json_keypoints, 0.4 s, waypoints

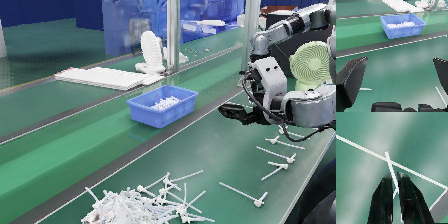R 277 -103 44, -9 11 -99, 89 46 -3, 6. L 157 285 163, 90 -35 -26, -35 -94 4, 82. Camera -124 890 420, 56 -73 -39, -79 -61 0
{"right": {"points": [287.8, -116.0, 162.5, 265.3, -108.5, 44.2, 288.2, -96.6, 43.4]}, "left": {"points": [48.5, 326.3, 194.1, 139.0, 237.1, 165.1, 174.4, 332.4, 160.9]}}

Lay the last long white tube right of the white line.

{"right": {"points": [274.0, -143.0, 158.9, 258.8, -134.6, 39.8, 278.5, -131.2, 39.2]}, "left": {"points": [48.5, 326.3, 194.2, 139.0, 237.1, 165.2, 174.4, 332.4, 161.1]}}
